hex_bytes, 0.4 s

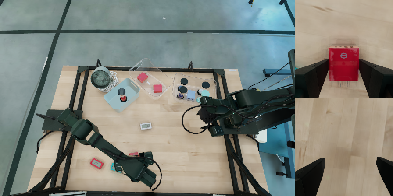R 271 763 225, -41 91 -6, -14 0 99, 65. L -61 903 62, -5 97 26, 98 0 18, 48. Camera 935, 1 91 41, 100 -1 0

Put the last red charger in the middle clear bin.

8008008008008008002DC95D84260A7F97CB70FF42
